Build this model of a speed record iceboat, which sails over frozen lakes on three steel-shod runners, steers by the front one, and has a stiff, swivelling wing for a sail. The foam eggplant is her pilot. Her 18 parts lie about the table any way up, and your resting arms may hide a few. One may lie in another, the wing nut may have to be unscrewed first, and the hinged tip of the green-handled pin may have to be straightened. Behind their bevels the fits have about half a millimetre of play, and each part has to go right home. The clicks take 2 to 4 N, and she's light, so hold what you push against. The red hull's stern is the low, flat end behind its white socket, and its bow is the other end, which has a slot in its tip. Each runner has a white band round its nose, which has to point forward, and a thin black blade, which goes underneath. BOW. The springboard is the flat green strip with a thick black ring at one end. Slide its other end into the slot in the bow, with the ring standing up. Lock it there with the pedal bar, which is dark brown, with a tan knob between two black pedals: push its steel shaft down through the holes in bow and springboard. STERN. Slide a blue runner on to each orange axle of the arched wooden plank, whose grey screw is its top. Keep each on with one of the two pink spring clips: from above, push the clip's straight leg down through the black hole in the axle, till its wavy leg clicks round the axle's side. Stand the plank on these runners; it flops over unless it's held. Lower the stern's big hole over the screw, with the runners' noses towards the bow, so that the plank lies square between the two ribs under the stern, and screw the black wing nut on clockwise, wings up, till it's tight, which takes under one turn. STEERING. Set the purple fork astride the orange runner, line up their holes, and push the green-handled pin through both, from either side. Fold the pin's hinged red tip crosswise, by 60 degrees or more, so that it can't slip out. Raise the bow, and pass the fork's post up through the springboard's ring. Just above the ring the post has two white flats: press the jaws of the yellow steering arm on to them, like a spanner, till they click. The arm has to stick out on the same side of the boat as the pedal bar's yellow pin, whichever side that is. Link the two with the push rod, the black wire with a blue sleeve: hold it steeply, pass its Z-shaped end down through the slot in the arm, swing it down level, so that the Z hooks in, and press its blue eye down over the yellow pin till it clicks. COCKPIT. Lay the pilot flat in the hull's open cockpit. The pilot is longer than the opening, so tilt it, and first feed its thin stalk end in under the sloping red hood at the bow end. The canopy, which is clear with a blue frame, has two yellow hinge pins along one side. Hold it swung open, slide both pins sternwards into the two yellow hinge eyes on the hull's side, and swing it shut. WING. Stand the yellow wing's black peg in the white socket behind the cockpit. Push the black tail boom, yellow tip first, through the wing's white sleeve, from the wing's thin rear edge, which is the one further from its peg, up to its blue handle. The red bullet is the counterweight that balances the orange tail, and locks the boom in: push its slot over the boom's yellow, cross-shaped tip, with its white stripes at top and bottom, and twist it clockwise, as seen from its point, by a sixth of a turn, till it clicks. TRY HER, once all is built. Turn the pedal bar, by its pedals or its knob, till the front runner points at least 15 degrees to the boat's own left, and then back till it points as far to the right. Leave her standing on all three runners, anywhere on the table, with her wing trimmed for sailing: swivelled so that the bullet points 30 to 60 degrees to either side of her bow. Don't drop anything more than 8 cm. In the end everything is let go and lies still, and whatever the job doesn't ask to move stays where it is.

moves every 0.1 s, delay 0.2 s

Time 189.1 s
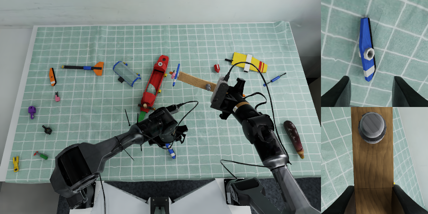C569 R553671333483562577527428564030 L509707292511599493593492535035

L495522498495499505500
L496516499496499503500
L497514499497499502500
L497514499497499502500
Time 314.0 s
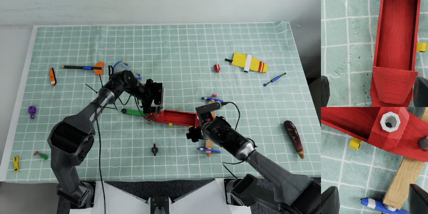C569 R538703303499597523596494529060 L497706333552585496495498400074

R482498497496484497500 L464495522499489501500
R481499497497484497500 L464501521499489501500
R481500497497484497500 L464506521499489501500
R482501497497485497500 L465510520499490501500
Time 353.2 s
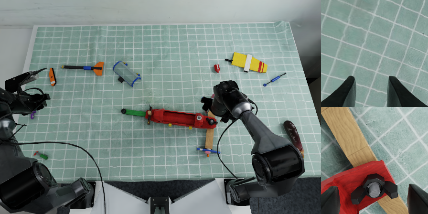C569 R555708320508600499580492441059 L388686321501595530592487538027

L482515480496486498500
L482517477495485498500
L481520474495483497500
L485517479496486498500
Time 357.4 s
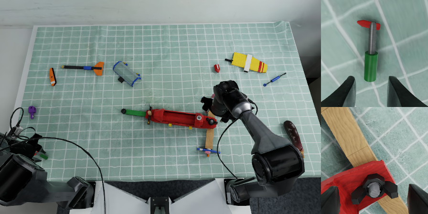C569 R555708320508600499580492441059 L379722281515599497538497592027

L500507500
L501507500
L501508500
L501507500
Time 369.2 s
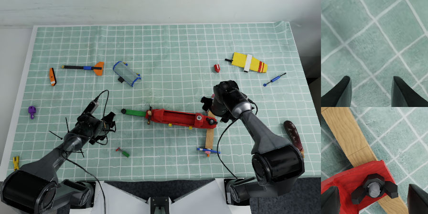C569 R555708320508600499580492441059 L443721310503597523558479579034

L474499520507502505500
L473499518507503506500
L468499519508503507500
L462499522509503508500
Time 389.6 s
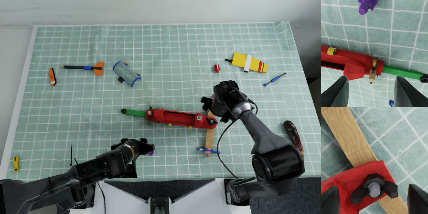C569 R555708320508600499580492441059 L480692293519587545403524495039

L489482520495477489500
L489482521495477489500
L488483522496477489500
L488484522496477489500
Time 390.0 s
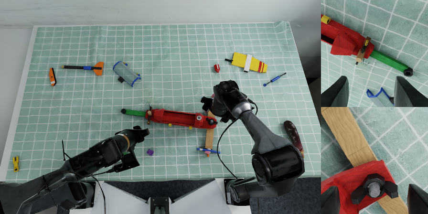C569 R555708320508600499580492441059 L476687299517588545409532473039

L487485522496477489500
L487486523496477489500
L486488524496476490500
L486490525496476490500
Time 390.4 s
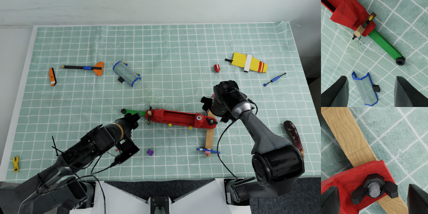C569 R555708320508600499580492441059 L471680307516587547426542448039

L484492525496476490500
L484492526497477490500
L483492526497477489500
L482493527497477489500
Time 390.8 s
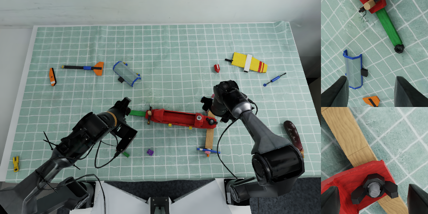C569 R555708320508600499580492441059 L465676315512587548447547430039

L482494525497478490500
L484496522498481491500
L487498519498484492500
L493500513499489495500
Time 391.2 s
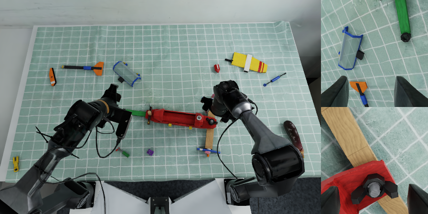C569 R555708320508600499580492441059 L458673323510586550470550419039

L494500511499491495500
L494500511499492496500
L493500511499492496500
L494500511499492496500
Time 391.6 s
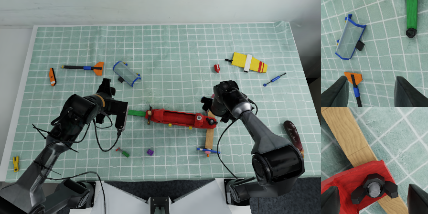C569 R555708320508600499580492441059 L455672326508586550481551416039

L495501510499492496500
L495501509499493496500
L495501509500493496500
L497502508500495497500
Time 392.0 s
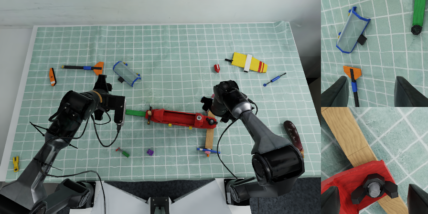C569 R555708320508600499580492441059 L453672328507586550487551415039

L499502506500496498500
L500501506500497498500
L501501505
L501501505
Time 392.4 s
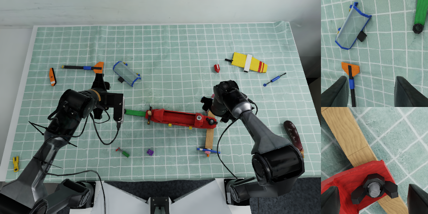C569 R555708320508600499580492441059 L452672329507586550492551414039

L500502504
L500501504
L501500503
L501500502
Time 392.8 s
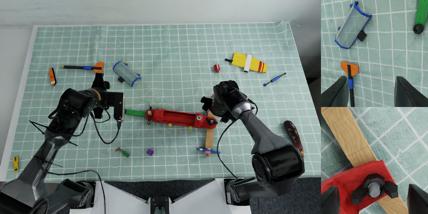C569 R555708320508600499580492441059 L452672329506586550494550414039

hold
hold
L491498509500493497500
L482497517500486494500
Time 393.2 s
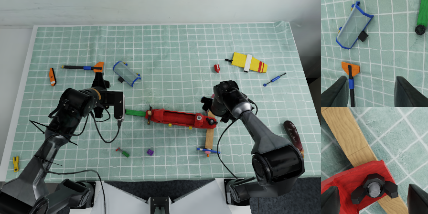C569 R555708320508600499580492441059 L452672330507586550494551414039

L475496523500480491500
L472496525500479491500
L471497525500478490500
L470498524501478490500
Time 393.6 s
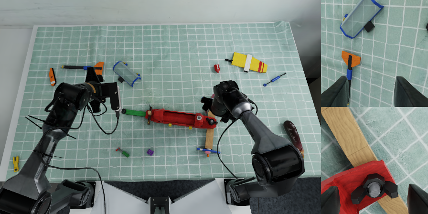C569 R555708320508600499580492441059 L446671335504586551512550414039

L468499523501478490500
L467500523501478490500
L466501523501478490500
L466503523502478491500
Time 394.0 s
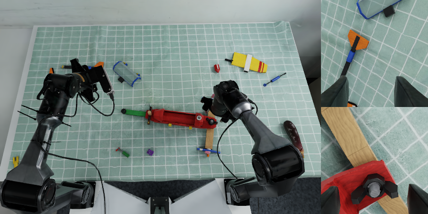C569 R555708320508600499580492441059 L435671343500585552539548421039

L465504522502478491500
L464505521502478490500
L462507520502479490500
L462508519502479490500
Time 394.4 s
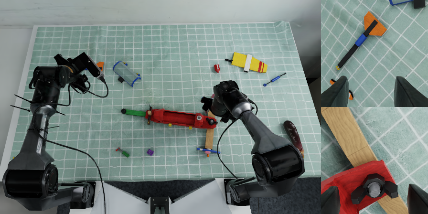C569 R555708320508600499580492441059 L423673351495585553562544435039

L475505513502486493500
L475506512502486493500
L471508514502484493500
L477507511502487494500
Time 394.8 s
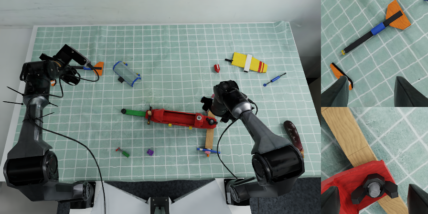C569 R555708320508600499580492441059 L411676357492585553580537453039

L474510511502486494500
L471512513502484493500
L476509511502487494500
L474512510502486493500
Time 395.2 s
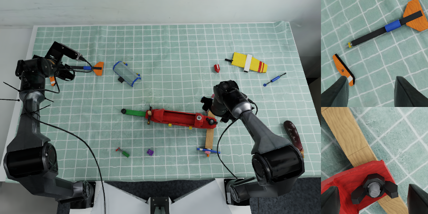C569 R555708320508600499580492441059 L402680361489585552589531468039

L472515511502484493500
L476513510502487494500
L475516510502486493500
L473519510502485493500
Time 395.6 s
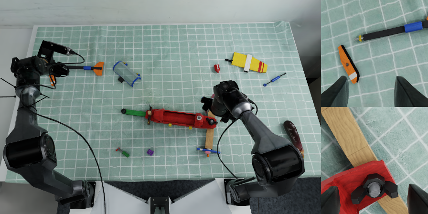C569 R555708320508600499580492441059 L394685364487585551595525483039

L476516509502487494500
L476520509502486493500
L476524509502485493500
L478522508502487493500
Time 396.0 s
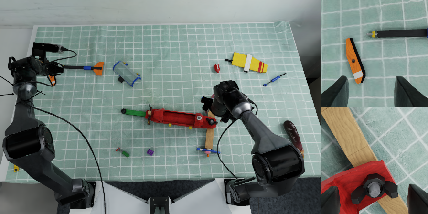C569 R555708320508600499580492441059 L385692366485586549598518499039

L480526508502487493500
L480529509502486493500
L482529509502486493500
L485529508502488494500
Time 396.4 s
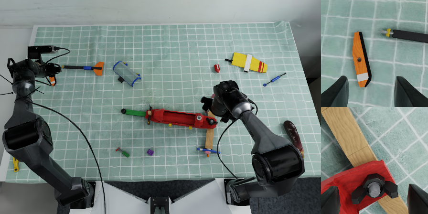C569 R555708320508600499580492441059 L378703369484586548598509517039

L489525506501490495500
L492520506502492496500
L494516505501494497500
L494512505501496498500
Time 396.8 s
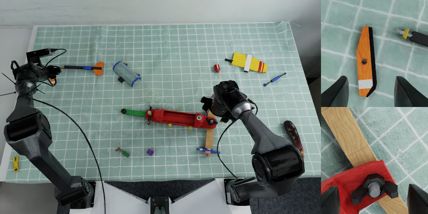C569 R555708320508600499580492441059 L374713371484587546596503529039

L495510504501496498500
L496507504501498499500
L497505504
L498504504501499500500
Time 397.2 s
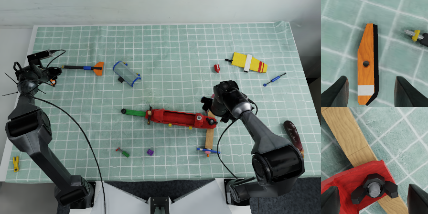C569 R555708320508600499580492441059 L372719372484588545594500534039

L498504504
L498505504
L499502503
L499499502
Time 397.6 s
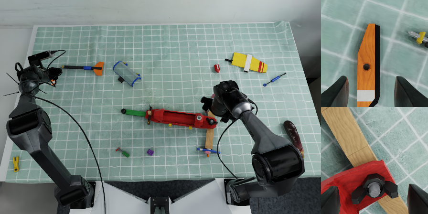C569 R555708320508600499580492441059 L372721373484588545593499535039

L500497502
L500496502
L500497501
L500497501
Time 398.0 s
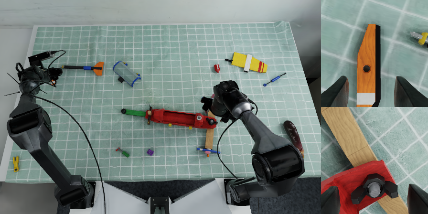C569 R555708320508600499580492441059 L371722373484588545593499536039

L500497501
L500498500
L500498500
hold
L498504502
L496509505501500501500
L497509504
L497512504
L497513504
L497513504
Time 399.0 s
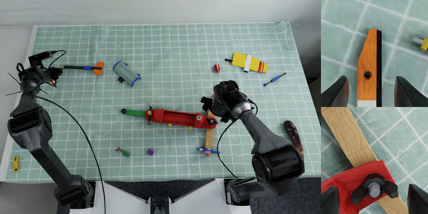C569 R555708320508600499580492441059 L370724375483587547593499536039

L497512504
L497509503
L497509504
L497509504
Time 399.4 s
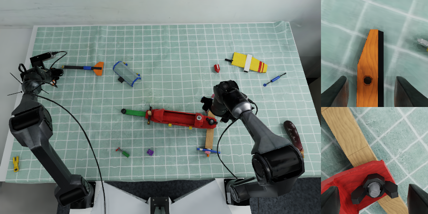C569 R555708320508600499580492441059 L370727376483587546593499536039

L498508503
L499506502
L499504501
L499503500
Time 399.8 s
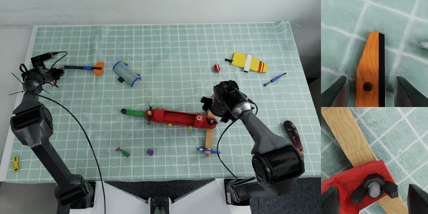C569 R555708320508600499580492441059 L369729377483587546593499536039

L499502500
L499502500
L499502500
L500503499
L500502499
hold
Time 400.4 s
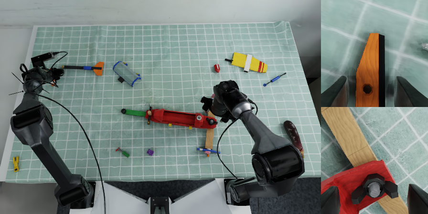C569 R555708320508600499580492441059 L369729377483587546593499536039

hold
L500501499500500501474
L500501500500500501474
L500501499500500500487
L501502499500500500489
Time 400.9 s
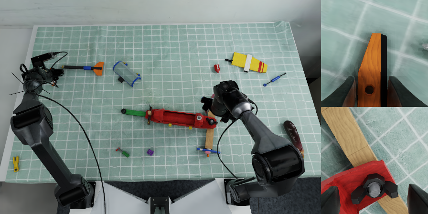C569 R555708320508600499580492441059 L369729378483587547593499536026

L501502498500500500489
L501501499500500500489
hold
hold
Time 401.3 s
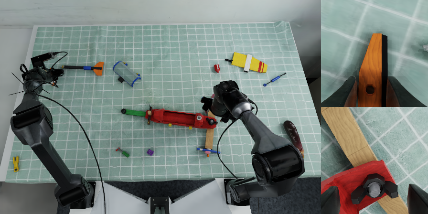C569 R555708320508600499580492441059 L369729378482586547593500536025

hold
hold
hold
hold
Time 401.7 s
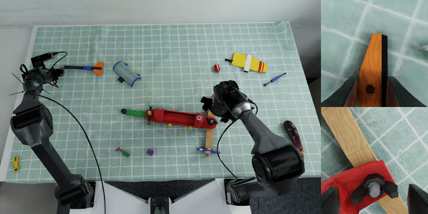C569 R555708320508600499580492441059 L369729378482586547593500536025

hold
L500497499
L501493499
L501490499
L501487499
L500487500
L499488502
L498488503
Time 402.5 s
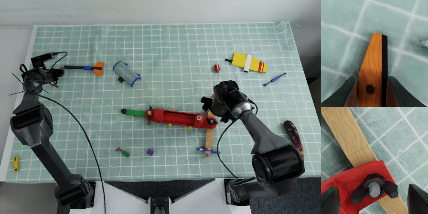C569 R555708320508600499580492441059 L369729377483587546593499536025

L498488504
L498488504
L498488504
L498489504
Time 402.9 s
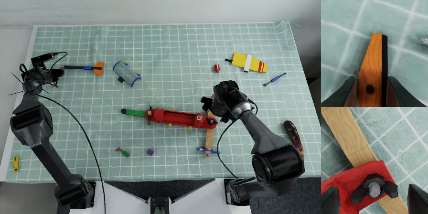C569 R555708320508600499580492441059 L370729376483588545593499536025

L498492504
L498495502
L499498501
hold
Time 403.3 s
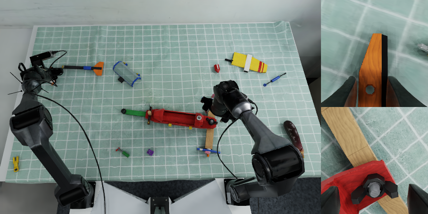C569 R555708320508600499580492441059 L369727377483587546593499536025

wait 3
L508492501500504502490
L516484503501507505490
L525476503501511507490
L534473503501514509490
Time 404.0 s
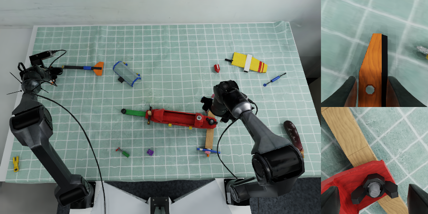C569 R555708320508600499580492441059 L370724378482586548594500535025

L536475503501515509490
L536477501501515509490
L535477500502515509490
L533478499502515509490
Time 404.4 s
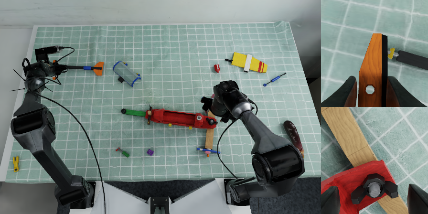C569 R555708320508600499580492441059 L380713379482583552598508521025

L535478498502515509490
L536477498503515510490
L534480497503514509490
L535480496503515509490
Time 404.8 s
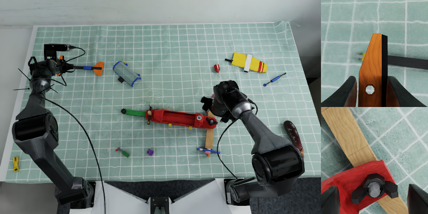C569 R555708320508600499580492441059 L391704379483580557598518505025

L536480494503515510490
L534483494503514509490
R497497503501502502494 L535483493504514509490
R494494506502504504494 L536483491504515510490
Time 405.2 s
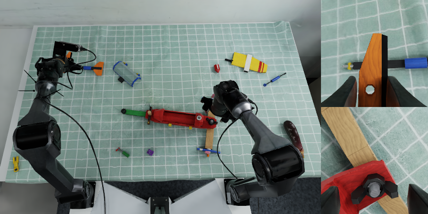C569 R555708320508600499580492441059 L400697378484577562596526492025

R493493507502505505493 L533486492503514509490
R487490507502508509488 L534485490504515509490
R483488506502511512488 L536485489504516510490
R483488505502511511493 L532488490504514509490
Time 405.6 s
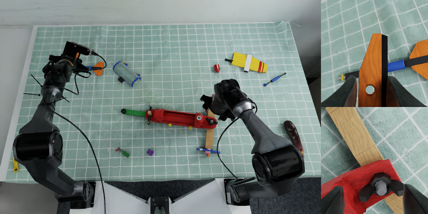C569 R553706322504600500578497438045 L412690375487572568591536478025

R481489502500512512488 L533489488505515509490
R480490499499513513489 L535489486505516509490
R483492498498512512495 L530491487504514508490
R481493496497513512490 L532491486505514508490
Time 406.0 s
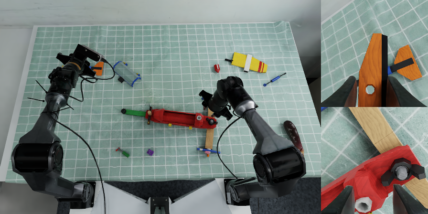C569 R547703323491600502569507428029 L422684371492568573582546466025

R479493495496514513494 L535491484505516509490
R483494495496511511495 L530494486504514508490
R481495493495512512500 L531495484505515508490
R480496490493514513500 L533495481506516509490
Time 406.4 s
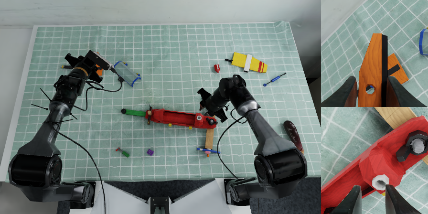C569 R542701322480598501559513420020 L431680367497564577573554458025

R483497491494512510500 L528497485505513507490
R482498490493512511500 L530497483506515508490
R480498489491513512500 L533498480506516509490
R484499490493511510500 L527500483505514507490
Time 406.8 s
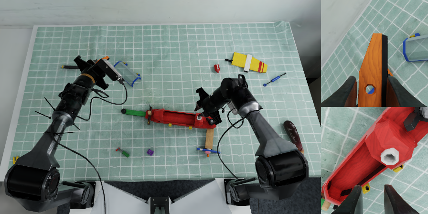C569 R535699320467594499545514412019 L441677361505559581560563450025

R483498490492512510500 L529501481505515507490
R480497490491514511500 L532502478506517508490
R484498492492512509500 L526503482505513505490
R483497492491512510500 L527504480505514506490
